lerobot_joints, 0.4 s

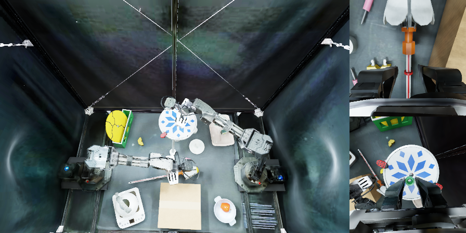R joints -32 15 -26 6 79 -12, 244 -26 281, 12 35 -93, 95 -32 0, 27. L joints -1 22 -4 1 65 -13, -5 6 89, 1 -9 -100, -98 -18 1, 31. Camera -204 -2 1250, 43 0 -90, 1 -100 1
{"right_j1.pos": -31.9, "right_j2.pos": 15.0, "right_j3.pos": -26.3, "right_j4.pos": 5.6, "right_j5.pos": 79.1, "right_j6.pos": -12.2, "right_grip.pos": 40, "left_j1.pos": -0.7, "left_j2.pos": 22.2, "left_j3.pos": -3.8, "left_j4.pos": 1.0, "left_j5.pos": 64.6, "left_j6.pos": -12.6, "left_grip.pos": 46}

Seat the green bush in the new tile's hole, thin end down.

{"right_j1.pos": -33.5, "right_j2.pos": 16.8, "right_j3.pos": -25.8, "right_j4.pos": 5.6, "right_j5.pos": 77.7, "right_j6.pos": -12.9, "right_grip.pos": 0, "left_j1.pos": -0.9, "left_j2.pos": 21.0, "left_j3.pos": -4.0, "left_j4.pos": 0.8, "left_j5.pos": 64.9, "left_j6.pos": -12.4, "left_grip.pos": 48}
